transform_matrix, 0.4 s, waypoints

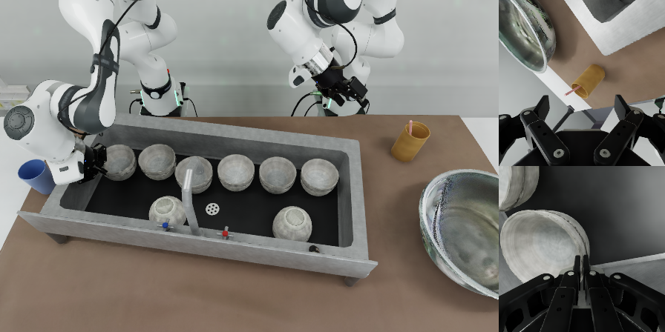R 490 -478 93, -30 8 -95, 82 -49 -30, 6. L 379 272 266, 15 70 -70, -69 -43 -59, 87. Camera 1046 -44 895, -58 2 -81, 1 100 2
right matrix: 0.493 0.816 -0.304 0.490 0.866 -0.493 0.082 -0.478 -0.083 -0.303 -0.949 0.093; gripper: 0.006
left matrix: 0.712 -0.685 0.151 0.379 -0.565 -0.432 0.703 0.272 -0.416 -0.586 -0.695 0.266; gripper: 0.087

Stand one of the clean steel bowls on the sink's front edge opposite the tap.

right matrix: 0.492 0.814 -0.310 0.463 0.866 -0.493 0.082 -0.420 -0.086 -0.309 -0.947 0.183; gripper: 0.000
left matrix: 0.495 -0.757 0.427 0.337 -0.670 -0.020 0.742 0.234 -0.553 -0.653 -0.517 0.251
